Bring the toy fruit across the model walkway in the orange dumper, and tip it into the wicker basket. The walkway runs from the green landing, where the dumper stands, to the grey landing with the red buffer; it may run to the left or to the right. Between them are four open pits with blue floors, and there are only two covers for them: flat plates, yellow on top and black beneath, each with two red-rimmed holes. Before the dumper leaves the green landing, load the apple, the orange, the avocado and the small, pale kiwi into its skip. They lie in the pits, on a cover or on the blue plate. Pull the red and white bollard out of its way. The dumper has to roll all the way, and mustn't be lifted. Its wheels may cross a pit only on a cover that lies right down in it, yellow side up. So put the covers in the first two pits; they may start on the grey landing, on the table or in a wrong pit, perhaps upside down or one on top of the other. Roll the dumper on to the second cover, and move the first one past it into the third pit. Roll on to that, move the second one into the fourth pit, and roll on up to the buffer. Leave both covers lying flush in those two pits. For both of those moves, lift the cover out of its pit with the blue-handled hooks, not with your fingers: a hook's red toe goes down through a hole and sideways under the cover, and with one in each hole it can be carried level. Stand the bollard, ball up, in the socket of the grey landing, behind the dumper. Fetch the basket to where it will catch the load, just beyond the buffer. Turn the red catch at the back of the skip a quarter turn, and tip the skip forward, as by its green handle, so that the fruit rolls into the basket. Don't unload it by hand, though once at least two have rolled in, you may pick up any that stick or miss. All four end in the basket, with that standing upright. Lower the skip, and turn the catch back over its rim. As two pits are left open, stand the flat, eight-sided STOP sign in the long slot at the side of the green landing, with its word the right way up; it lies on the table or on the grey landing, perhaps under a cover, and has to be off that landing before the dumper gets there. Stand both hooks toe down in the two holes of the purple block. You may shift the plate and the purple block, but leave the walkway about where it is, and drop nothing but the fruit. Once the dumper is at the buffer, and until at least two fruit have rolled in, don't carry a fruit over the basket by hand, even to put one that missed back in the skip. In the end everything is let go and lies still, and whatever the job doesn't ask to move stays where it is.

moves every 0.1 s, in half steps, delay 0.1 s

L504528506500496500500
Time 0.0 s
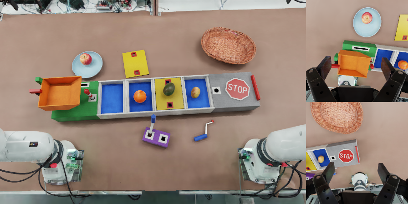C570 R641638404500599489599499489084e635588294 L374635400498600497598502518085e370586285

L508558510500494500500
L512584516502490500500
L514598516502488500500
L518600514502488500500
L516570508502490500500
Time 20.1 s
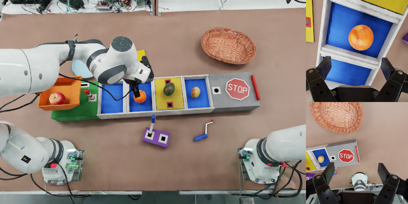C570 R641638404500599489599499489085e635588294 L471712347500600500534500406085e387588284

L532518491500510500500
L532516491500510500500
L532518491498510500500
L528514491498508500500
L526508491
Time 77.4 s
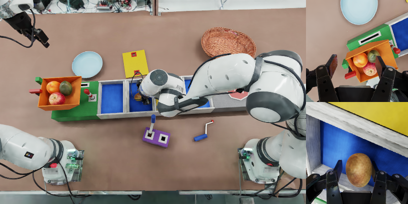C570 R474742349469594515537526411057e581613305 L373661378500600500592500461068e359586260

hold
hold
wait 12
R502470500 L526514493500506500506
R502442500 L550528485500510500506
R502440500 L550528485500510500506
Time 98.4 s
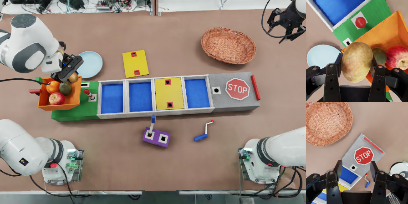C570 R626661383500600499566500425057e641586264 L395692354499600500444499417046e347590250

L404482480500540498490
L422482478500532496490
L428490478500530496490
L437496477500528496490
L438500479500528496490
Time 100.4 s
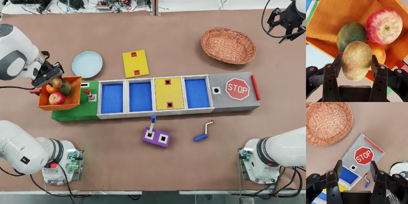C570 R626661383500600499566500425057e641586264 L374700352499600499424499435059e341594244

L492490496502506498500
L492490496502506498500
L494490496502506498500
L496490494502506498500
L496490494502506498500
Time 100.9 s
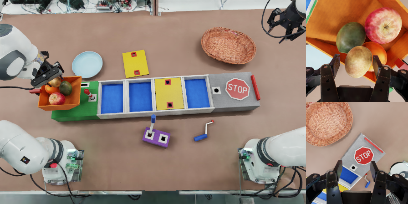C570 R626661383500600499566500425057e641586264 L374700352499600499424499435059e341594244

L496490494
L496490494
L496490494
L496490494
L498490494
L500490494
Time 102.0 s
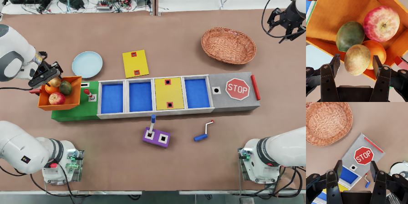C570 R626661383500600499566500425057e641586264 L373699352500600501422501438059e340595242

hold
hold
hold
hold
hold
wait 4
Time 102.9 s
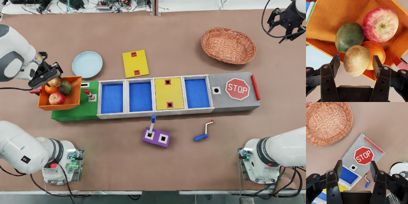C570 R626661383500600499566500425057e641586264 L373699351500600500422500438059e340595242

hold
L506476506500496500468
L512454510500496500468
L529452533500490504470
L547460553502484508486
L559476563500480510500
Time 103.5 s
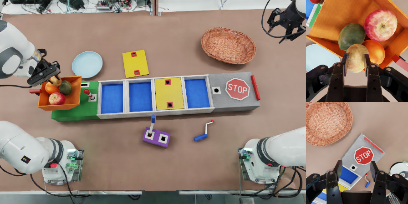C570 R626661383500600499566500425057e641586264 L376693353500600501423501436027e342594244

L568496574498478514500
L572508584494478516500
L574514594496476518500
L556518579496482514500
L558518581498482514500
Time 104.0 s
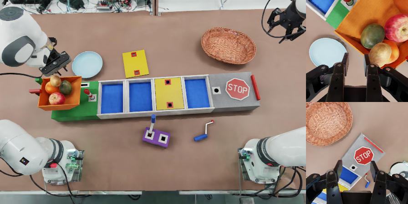C570 R626661383500600499566500425057e641586264 L387690363494600501431496428027e349589255

L560518583498480512500
L568512590500476514500
L554512575500480512500
L560516575500480514500
L564518575498480514500
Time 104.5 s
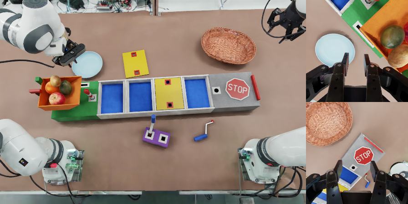C570 R626661383500600499566499425057e641586264 L397691373488599500438493422027e361586269

L572516582498476514500
L556514567498482512500
L563516563498480514500
L571518560500478516500
L583516562500474518500
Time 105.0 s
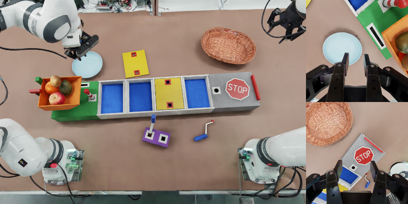C570 R626661383500600499566499425057e641586264 L407691382483599498447490416027e371586281

L567516552500480514500
L575518548500480514500
L579520542502478516500
L591518540502474518500
L573518534502480514500
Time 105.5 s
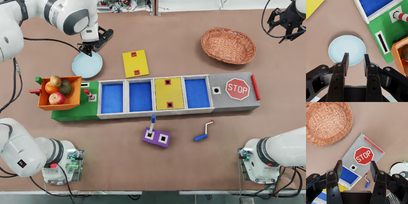C570 R626661383500600499566500425057e641586264 L421690387477597497457487411027e381588290

L579520528502480514500
L582522522504478514500
L592518516504476516500
L574518516504482514500
L578526514504480516500
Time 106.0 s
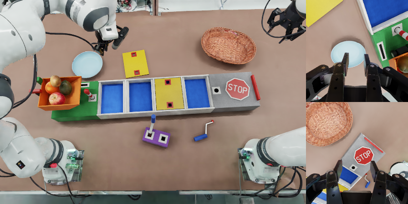C570 R626661383500600499566500425057e641586264 L435690387471596495467485407027e391592296

L582534512506478516500
L592540510508474518500
L574538512506480514500
L572552514506480516500
L568566518508476518500
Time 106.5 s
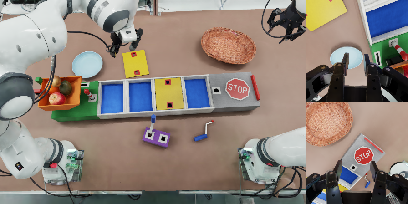C570 R626661383500600499566500425057e641586264 L448693386466594494478486404027e400598301

L574576516510474520500
L560566517508480516500
L554580519508480516500
L544590521510478516500
L542602521510476518500
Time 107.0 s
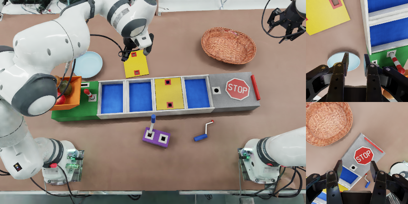C570 R626661383500600499566500425057e641586264 L458702386459591492490487401027e410606306

L532584521510480516500
L530590521510482516500
L525596523510482516500
L523606523512480516500
L520588520510484514500
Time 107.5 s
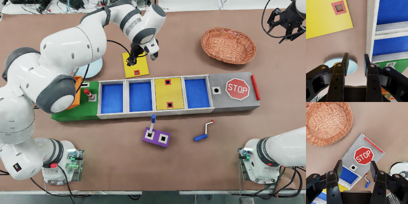C570 R626661383500600499566500425057e641586264 L462716387454588491501490401027e418615311

L520594520512484516500
L522598520512482516500e547590533
L522606520514480518500e549602535
L518588520512486516500
L513590524512488514500
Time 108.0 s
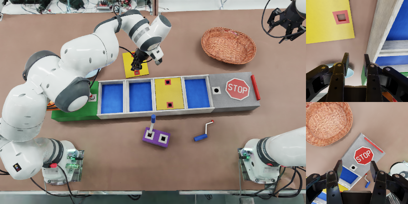C570 R626661383500600499566500425057e641586264 L465730387449586489511493401027e424626315

L509582526512488514500
L507578524512488512500
L506572522510490512500
L504560520508492510500
L502554518508494510500
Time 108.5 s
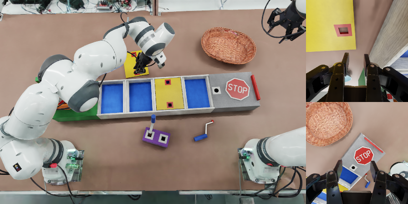C570 R626661383500600499566500425057e641586264 L467739388446584488516496401027e428635318

L502550516508496508500
L502548514508496506500
L500548512508496506500
L500548512508496506500
L500550512508496506500
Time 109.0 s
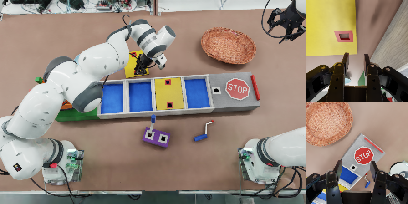C570 R626661383500600499566500425057e641586264 L467743389445583488517497402027e429639319

L502550512508498506500
L502544512508498504500
L502540514508498504500
L502534514508498504500
L502532514508498504500
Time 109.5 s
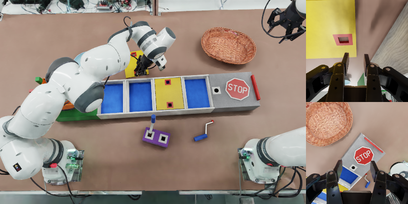C570 R626661383500600499566500425057e641586264 L467745388445583487517497402027e429641319

L502532514508498504500
L500534514508498504500
L500534512508498504500
L500534512506498504500
L500534512506498504500
L500534512506498504500
L500534512506498504500
L500532512506498504500
L500530512506498504500
L500524510506498504500
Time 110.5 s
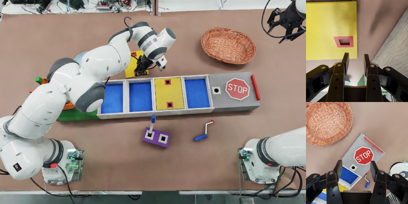C570 R626661383500600499566500425057e641586264 L467747389445582488517497402027e430642320

L500520510506498504500
L498518510506498504500
L498516508506498504500
L496516508506498504500
L496516508506500504500
L496516508506500504500
L496516508506500504500
L496516508506500504500
L496516508506500504500
L496516508
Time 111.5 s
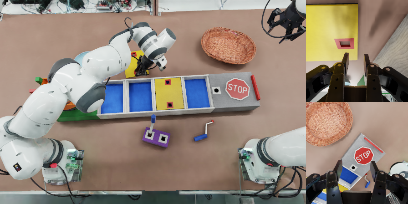C570 R627661383500600499566499425057e641586264 L467748389445582488518498402027e430643320

L498512510
L500508508
L500502508
L502498510
L502498510
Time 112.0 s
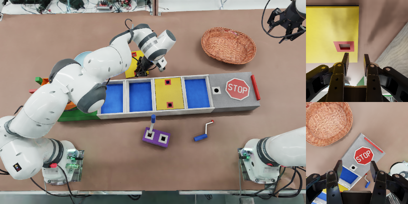C570 R627661383500600499566499425057e641586264 L467749389444582488519499402027e430644320

L500498508
L500500508
L500500508
L500500508
L500500508
L498500508
L498500508
L500500506
L500500504
L500500504
L500500504
L500510504
L500518504
L500520502
L500520502
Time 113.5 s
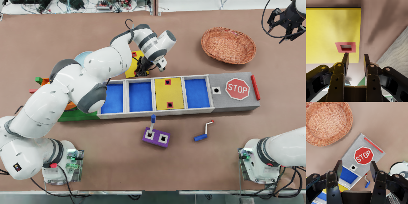C570 R627661383500600499566499425057e641586264 L467751390444582489518499402027e430645320

L500516502
L500514504
L502514504
L502514504
L502514504
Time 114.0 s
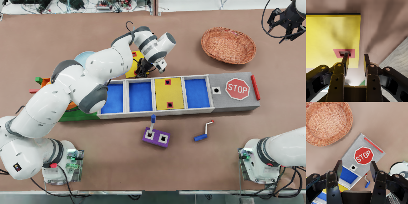C570 R627661383500600499566499425057e641586264 L467754389444582489518499402027e431646320

L502510504
L502506504
L500504504
L500504504
L500504502
L500504502
L500504502
L500504502
L500504502
L500504502
L500502502
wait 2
L498502502500500500473
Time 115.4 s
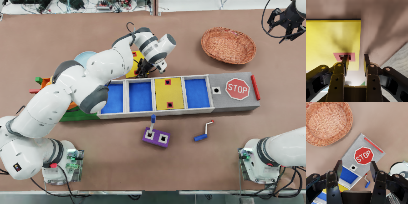C570 R627661383500600499566500425057e641586264 L467755390443582490518500402027e431647320

L498502502500500500473
L498502502500500500474
L498504502500500500485
L498504502500500500485
L498504502500500500485
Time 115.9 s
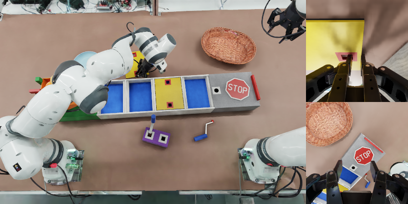C570 R627661383500600499566500425057e641586264 L467755390443582490518500402015e431647320

L498504502
L498504502
L498504502
L498504502
L498504502
L498504502
L498504502
L498504502
L498504502
L498504502
L498504502
L498504502
L498504502
L498504502
L498504502
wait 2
L498482500
L498460500
L498438500
L500416494
L498392480
L493372466
L481348446494504500490
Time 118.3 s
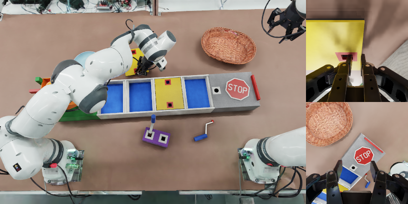C570 R627661383500600499566500425057e641586264 L468748392444583491519503402015e430643319

L468334427494506502490
L466364433494508502490
L442384431494508502490
L422408430494508502490
L411422434494508502490
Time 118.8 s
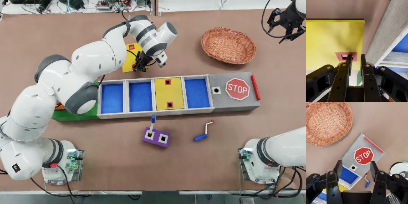C570 R627661383500600499566500425057e641586264 L464730386444582492518503402015e426627314

L406440426494510500490
L406450416494510500490
L408458408494512500490
L422462392496512500490
L437464381496512498490
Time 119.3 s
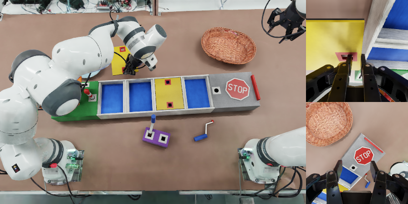C570 R627661383500600499566500425057e641586264 L451727377443582492515501401015e419613307

L449464373498510498490
L455464369500508498490
L457464371502508498490
L459466371502508498490
L459466373502508498490
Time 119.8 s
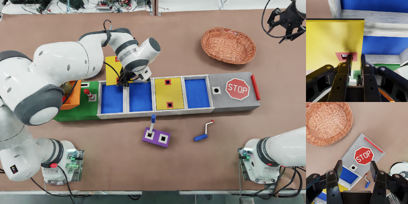C570 R627661383500600499566500425057e641586264 L445726359442581493512500401015e412603299

L459466373502508498490
L459466375502508498490
L457468377502508498490
L457468379504508496490
L459468385504506496490
